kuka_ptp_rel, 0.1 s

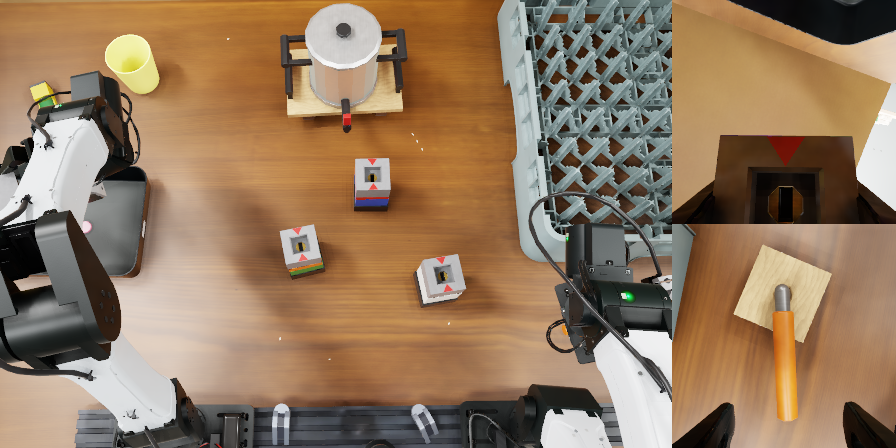R joints -6 55 35 -64 24 72, 138 -330 103, 6 -41 -91, -98 -18 1, 55. L joints 13 111 78 -58 -67 74, 313 475 168, -19 90 -40, -92 -30 -25, 52. Camera 33 24 898, 30 0 -95, -1 -100 -1

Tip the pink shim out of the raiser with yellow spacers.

R: GRIP(55.3)
L: PTP_REL {A1 1.91, A2 -1.04, A3 1.04, A4 -0.61, A5 6.07, A6 1.97}
L: GRIP(42.1)
